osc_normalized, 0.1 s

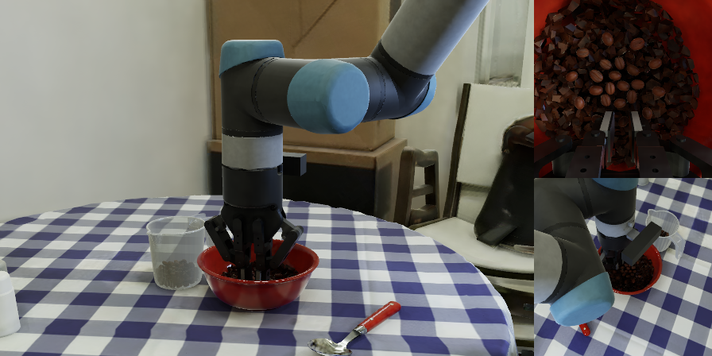R 571 -150 37, 0 0 -100, -100 -2 0, 13. Camera 272 524 351, 37 -90 -23, -92 -38 0

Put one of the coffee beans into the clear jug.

[-0.006, -0.003, -0.006, 0.000, 0.000, 0.000, 1.00]
